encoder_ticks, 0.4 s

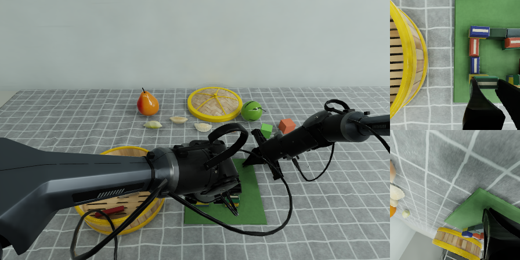R joints 6 117 -66 53 46 33, 382 -130 19, 10 60 -79, -89 -30 -34, 0. L joints -58 107 -74 23 52 -71, 264 2 56, 31 2 -95, -1 -100 -2, 31. Camera 4 27 507, 73 -1 -68, -1 -100 0
2112,3378,1296,2649,2572,2423,0,1384,3271,1207,2310,2643,1237,31

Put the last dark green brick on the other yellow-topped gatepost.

2112,3378,1296,2649,2572,2423,0,1387,3285,1216,2306,2626,1238,25
